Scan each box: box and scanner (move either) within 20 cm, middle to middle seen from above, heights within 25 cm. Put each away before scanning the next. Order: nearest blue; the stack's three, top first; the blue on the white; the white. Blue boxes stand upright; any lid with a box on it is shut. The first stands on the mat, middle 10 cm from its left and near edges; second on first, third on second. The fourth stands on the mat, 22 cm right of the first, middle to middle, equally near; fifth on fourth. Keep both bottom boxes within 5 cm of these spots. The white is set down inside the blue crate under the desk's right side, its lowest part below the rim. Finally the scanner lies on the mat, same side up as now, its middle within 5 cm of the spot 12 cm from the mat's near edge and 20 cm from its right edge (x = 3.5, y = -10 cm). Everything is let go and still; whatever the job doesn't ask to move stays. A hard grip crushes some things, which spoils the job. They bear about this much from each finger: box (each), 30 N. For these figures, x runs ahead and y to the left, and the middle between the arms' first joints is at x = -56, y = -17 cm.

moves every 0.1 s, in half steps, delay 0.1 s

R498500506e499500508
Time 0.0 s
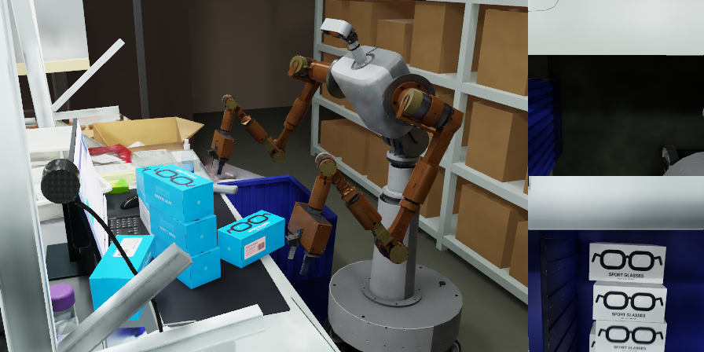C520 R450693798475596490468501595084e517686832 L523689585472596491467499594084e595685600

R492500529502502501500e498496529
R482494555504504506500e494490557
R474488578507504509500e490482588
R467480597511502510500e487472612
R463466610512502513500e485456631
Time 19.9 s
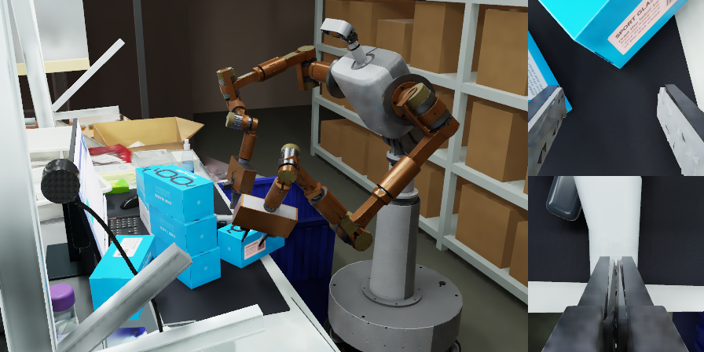C520 R474683673474596492468500595000e471605760 L491673591467583546594534506040e565670592

L476488508503538527500e491492495
L474486508503534529500e491492495
L476488508503532529500e493494495
L478488507501530526500e493494495
L479486505501526526500e493492495
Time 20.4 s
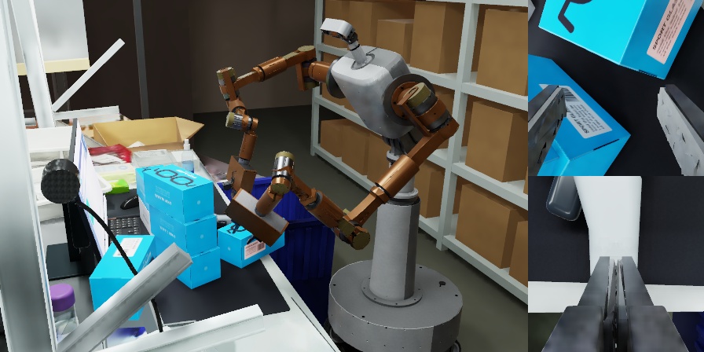C520 R474683673474596492468500595000e471605760 L484670593464572559577559475040e563668591

L481486506503524527500e492494497
L483486505502522524500e494494498
L483486505501520522500e495494496
L486488503501516522500e495496496
L489490502502514518500e496498499
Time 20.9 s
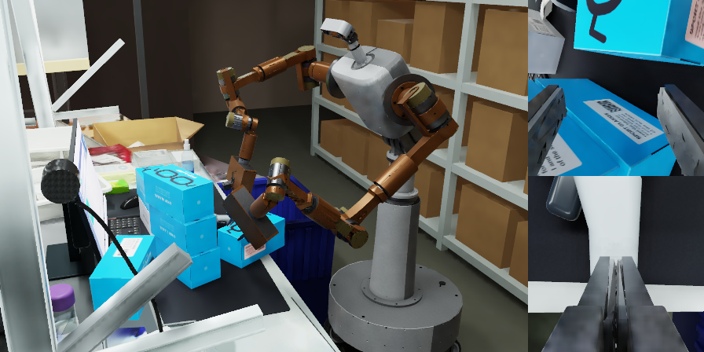C520 R474683673474596492468500595000e471605760 L480667594462564567558573463040e561666590

L490492503501512515500e496496499
L490492503502508513500e496498499
L493494502501506509500e498498499
L497496501501504504500e498498499
Le498498499
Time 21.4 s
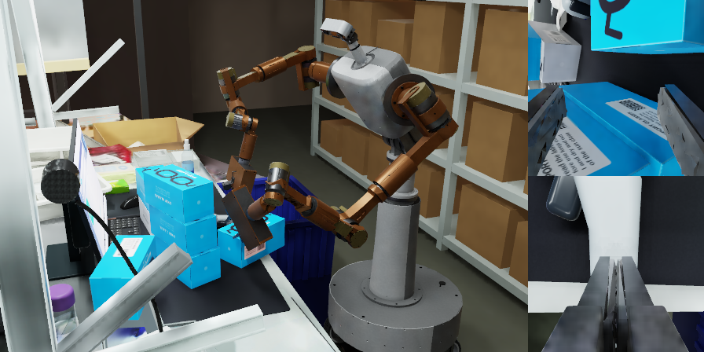C520 R474683673474596492468500595000e471605760 L478665595461559570547579460040e561666590

hold
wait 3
R503502499501498503500e503502497
R508504494502492507500e509510493
R514504490501486515500e515520488
R528504482501480522500e523530483
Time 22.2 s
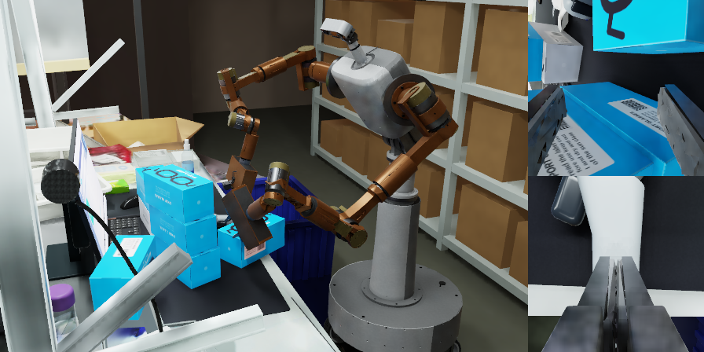C520 R474683672470595491466498594000e472607759 L478665595461559570546579459040e561666590

R537498475499476527500e529536479
R544488465496474530500e536542477
R551478459491474531500e541546474
R557466454488476534500e545548476
R559452453483480534500e549546475
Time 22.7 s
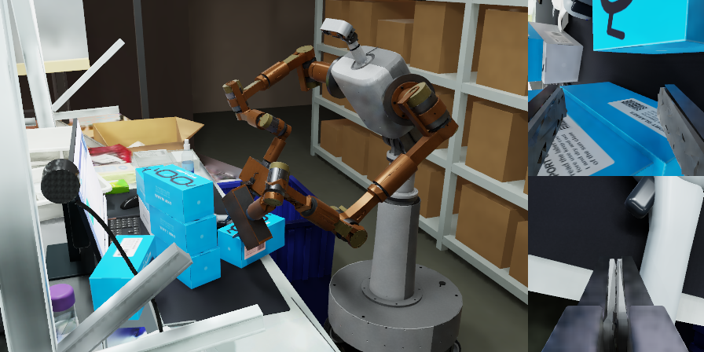C520 R485679664449583478448490585000e481617753 L478665595461559570546579459040e561666590

R563440455480482531500e549544477
R561432460480486527500e547542481
R558430468479490524500e547538483
R552432478480492520500e541532485
R541440485482496515500e534526489
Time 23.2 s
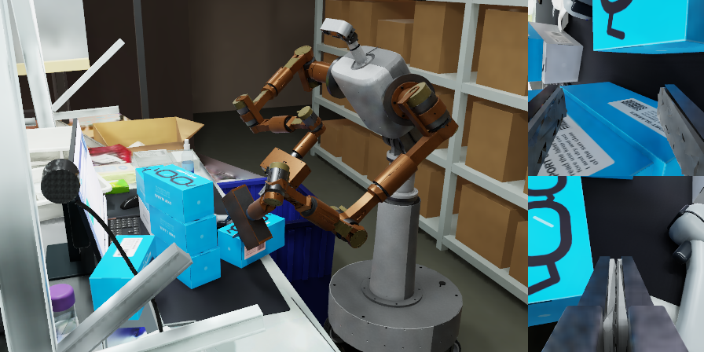C520 R500662654433561457440490579000e493627748 L478665595461559570546579459040e561666590

R531454490486498510500e527518490
R518472496492498506500e517510495
R507490498e507504498
hold
hold
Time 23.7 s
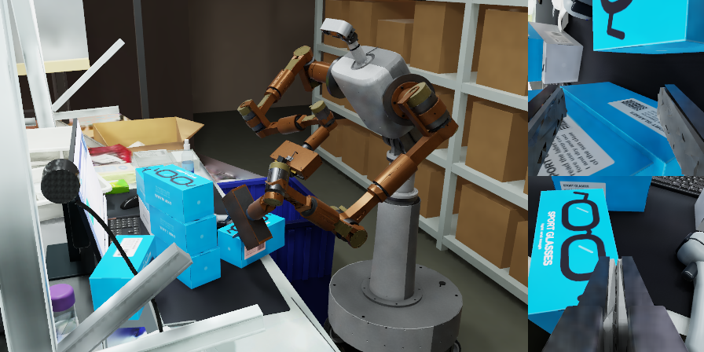C520 R506654652431552450439494579000e498631746 L478665595461559570546579459040e561666590

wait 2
R503512499 L497508503
R506522496 L496516505
R506526496 L495520507
R506528496 L497522508
R506528496 L497522508
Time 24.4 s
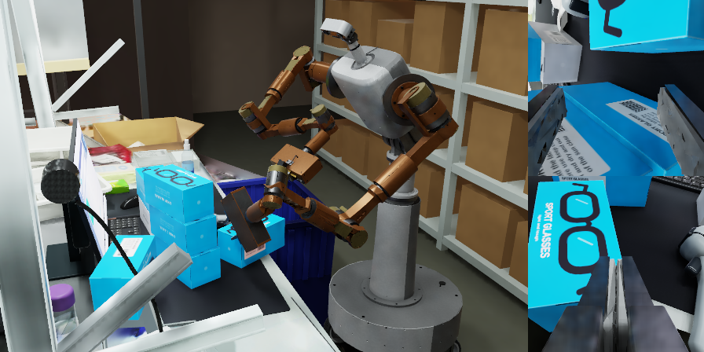C520 R506658651431553451439493579000e499633747 L477667596460558571545580460040e561666590

R508528494 L497520508
R508528494 L495520507
R506528494 L495522507
R503518497 L498514506
R503518497 L498512506
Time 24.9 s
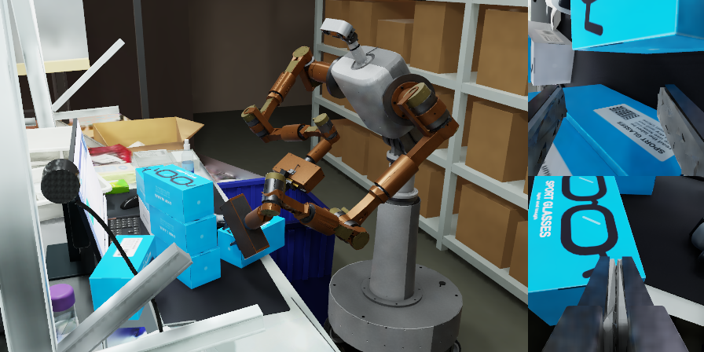C520 R508665650431553451439493579000e502636747 L476672597460558571545580460040e563668592

R506524496 L495518507
R508528496 L495522507
R508528494 L497522508
R506528494 L497520508
R506526494 L497520508
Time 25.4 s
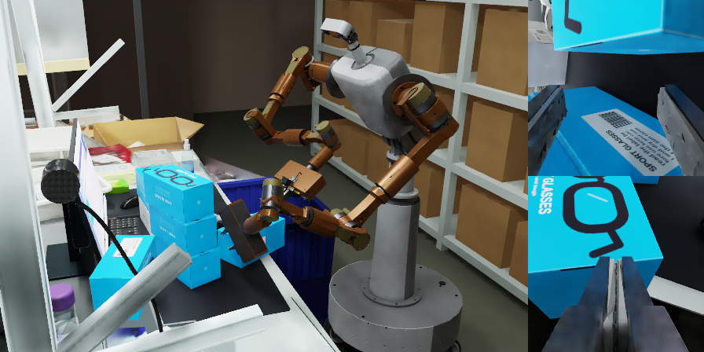C520 R509671649431553451439493579000e504639747 L475677599460558571545580460040e564670594

R506526496 L495520507
R508528496 L495522507
R505518498 L498514506
R505516498 L499512504
R506522496 L496516505
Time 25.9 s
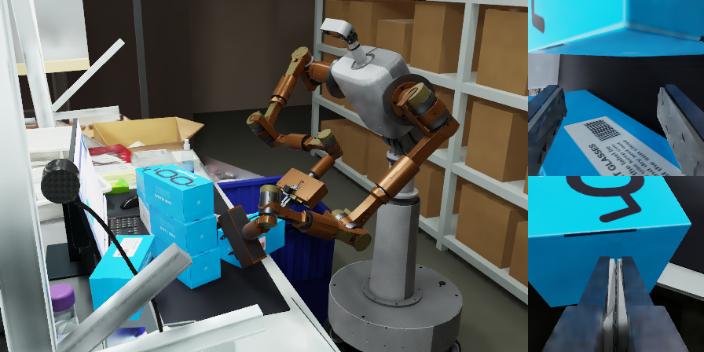C520 R511677648431553451439493579000e507641747 L474681600460558571545580460040e565671595

R496520492 L502512507
R489514490 L507504509
R484510490 L507500509e512506496
R491506495 L504500506e510502491
R494502494 L507502505
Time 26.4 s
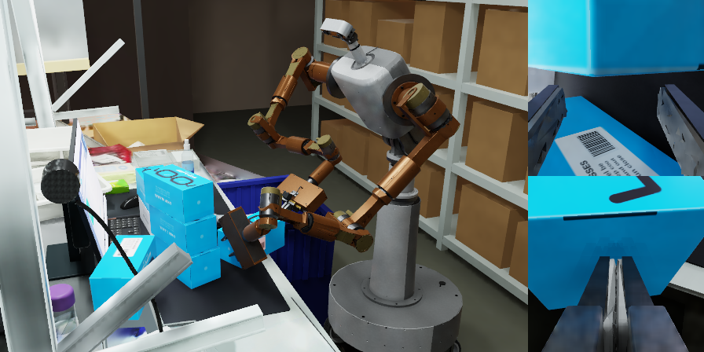C520 R510681646431553451439493579000e508642747 L474683602460558571545580460040e567672596

R493500491 L508502507
R494500494 L506502506
R496500494 L506502506
R494500494 L506500506
R494500494 L506500506
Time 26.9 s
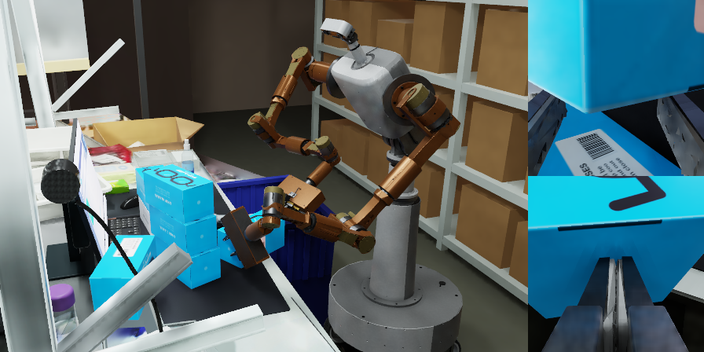C520 R509682644431553451439493579000e508642747 L475683603459559570545580460040e568673596

R498496495e506506500 L505496504
R499490497e506506500 L503492503
R500486500 L502486505
R498482499 L502482505
R499476497 L503478503
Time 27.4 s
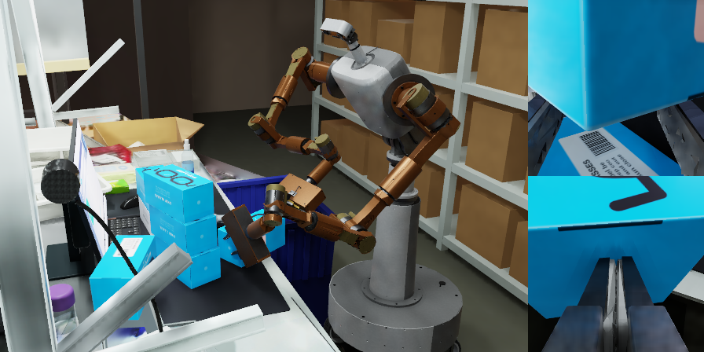C520 R509680644431554451439493579000e508642747 L476681603458559569546579460040e568673596

R499470497 L501472503
R498480499 L501482503
R498492499 L503494503
L503498503
L502498505
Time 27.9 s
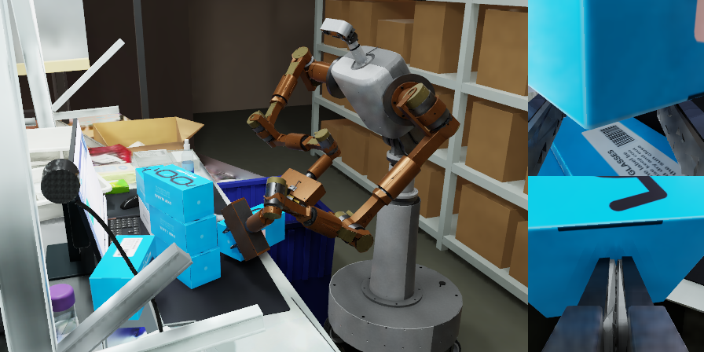C520 R509676644431553451439493579000e507640747 L475677603458559569545580460040e567672596

L502500505
hold
L503500503
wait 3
L503500503
L502500505
L501500504
hold
R493500508 L500500511
R487500519499496502500 L500500519503496499500
R483500524 L498502523503494499500
R481502523499496502500 L500504523501494498500
R485500518 L500502519501496498500
R482500515497492503500 L506502508503490497500
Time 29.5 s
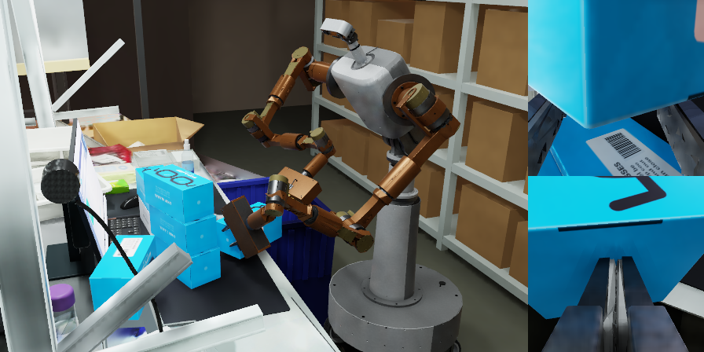C520 R506676649432553449437493577000e501642751 L474678606455559567547580462040e568674599

R478500513494486504500 L511502500503482497500
R479500512497490503500 L508502501503486497500
R484500498497492503500 L511502493503490497500
R490498486497490503500 L514500484503488499500
R490498486497490503500 L518502481503488499500
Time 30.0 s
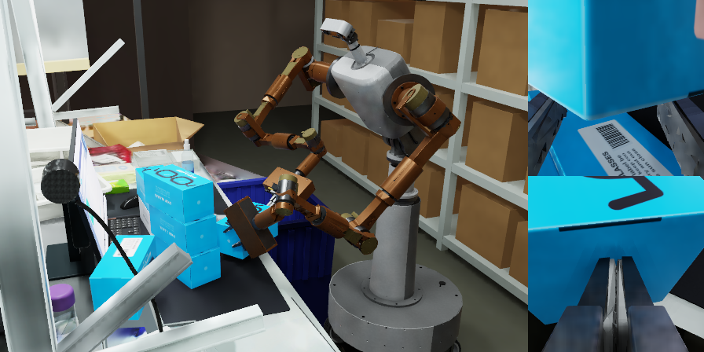C520 R502677651436550441430494571000e494642757 L476678604448559562552580468040e572677602

R488498485495492502500 L518502479503488497500
R488500485495492502500 L516500478503488497500
R493498489497494501500 L510500489503492499500
R494498487497494501500 L510500489503494499500
R496498482497494501500 L512500483503492499500
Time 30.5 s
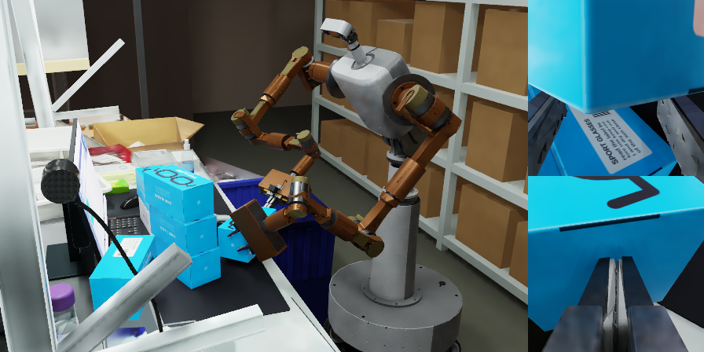C520 R500677647439547436425495566000e490642760 L480678598443558558555580475040e576680602

R495498479497494501500 L516500480503490499500
R495498477497492501500 L516500480503490499500
R495498477497492501500 L514502479503492497500
R495498479497492501500 L514500479503492497500
R495498479497492501500 L516498480503490499500
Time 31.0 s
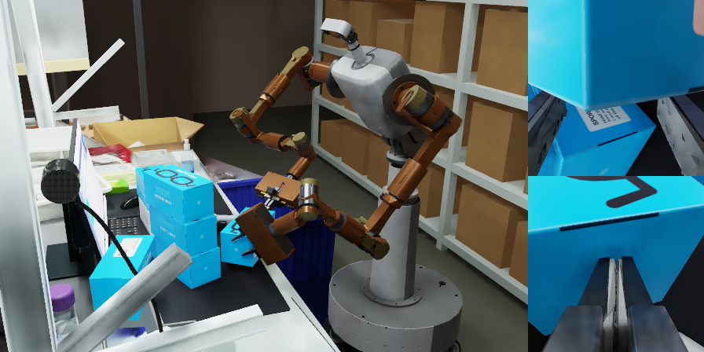C520 R498677643443545431421495562000e489641760 L483678592438558553557579480040e580681601

R495498479497494501500 L516500480503490499500
R497498486e504506501 L510502489
R497498484497496501500 L508500488503496499500
R497498478496494501500 L511498483503494499500
R499498474497492501500 L514500479503492499500
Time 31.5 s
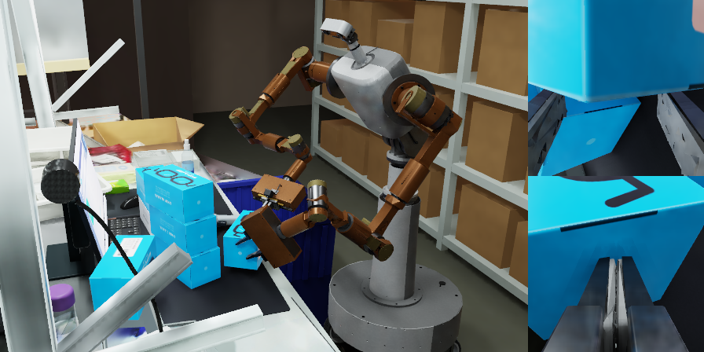C520 R496677638446543428419495558000e489641760 L486678586435558549559579485040e583682601

R499498474497494501500 L514500479503492499500
R496498475497494501500 L514500479504492499500
R498498476497494501500 L514500479504492501500
R496496475496494501500 L514500479503492499500
R498498476496492501500 L513500481503494499500
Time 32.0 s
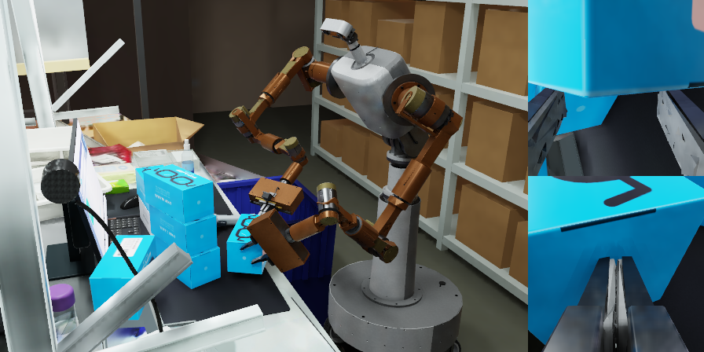C520 R495677632449541424416496554000e489639759 L490678579431557544560579490040e586683600

R499498474497494501500 L512500479503494499500
R497498473497494501500 L512500479503492499500
R499496472498494499500 L514498479502492501500
R497496471498494499500 L514498479502492501500
R497496471496492501500 L512500479503492499500
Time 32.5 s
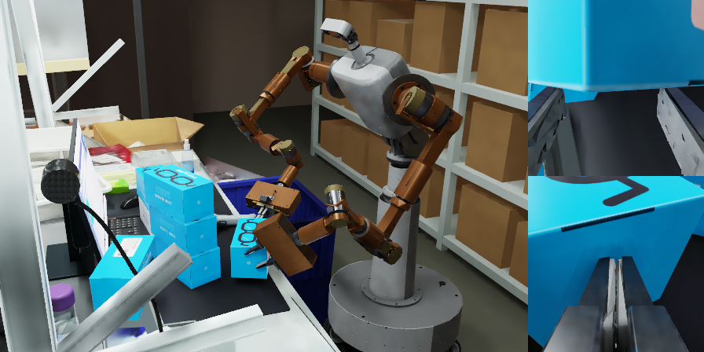C520 R494677625453540421413497550000e489638758 L493678573428557539560580495040e588684598

R499498472496492501500 L512500479503494499500
R499498472497494501500 L512500479502494501500
R499498474497494501500 L512500479502494501500
R500496481 L508500488
R499498480498496499500 L507500486503494499500
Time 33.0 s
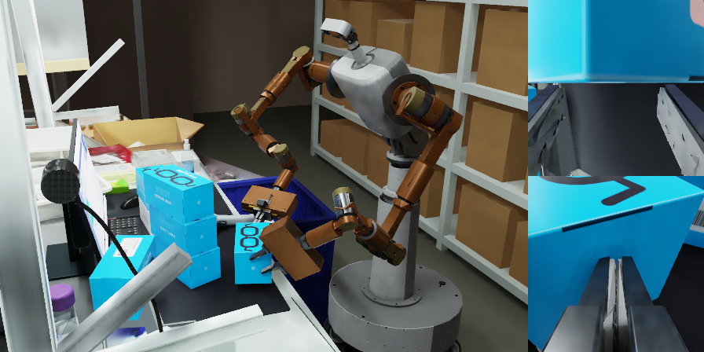C520 R492678619457538418411497545000e491637755 L496678566426557535561579500040e591684597

R499498474498494499500 L509500480502492501500
R498498470497492501500 L512500479502494501500
R498498470497494501500 L512500479503494499500
R498498470498494499500 L510498478502492501500
R498498470496492499500 L510498478502492501500
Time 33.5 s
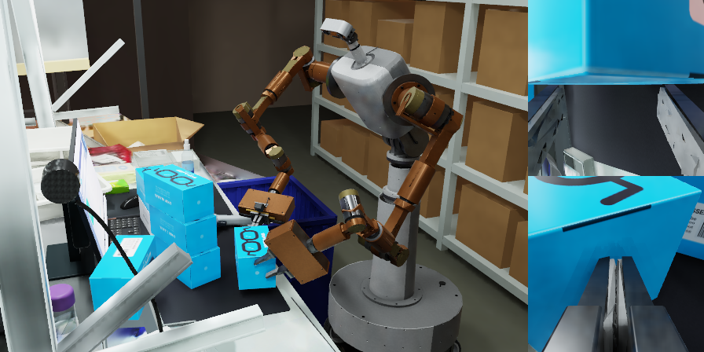C520 R491678612461536416409498541000e493635753 L499678560423557530561579505040e593684596

R497496471496494501500e514502490 L510500478503494499500
R497498471497494501500e517500487 L510500478500494500500
R501498479 L507498486
R499498480498496499500 L505500487502496501500
R497498473498494499500 L504500482502494501500
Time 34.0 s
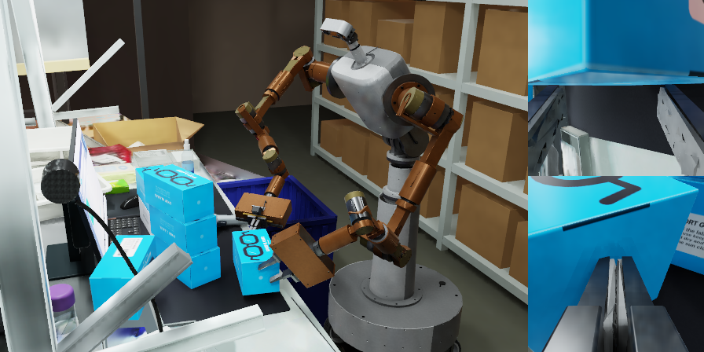C520 R489678606465535413407499537000e496633749 L501678555422556526560579509040e594684595

R496498471498494499500 L505502481502492501500
R494496470496494499500 L506502479503492499500
R496498471496492499500 L507500479503494499500
R496498471497492501500 L507500481500494500500
R495498473497494501500 L505500481500494500500
